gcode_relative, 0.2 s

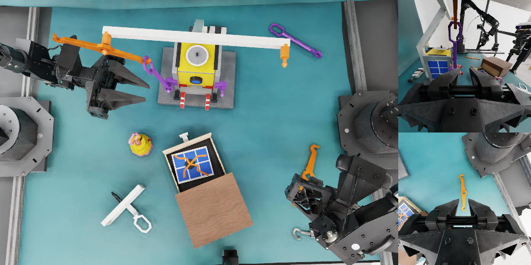R -142 -267 117, 45 -23 -86, -45 -89 0, 26. L 73 123 139, -22 -98 2, -97 22 9, 26. Camera -150 0 778, 20 -1 -98, -2 -100 0

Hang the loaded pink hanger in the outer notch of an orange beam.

T1 G91 G1 X0.0 Y0.0 Z0.0 A0.0 B0.0 C0.0 S26.0
T2 G91 G1 X-16.7 Y14.6 Z-7.1 A6.6 B-1.0 C-3.9 S25.9
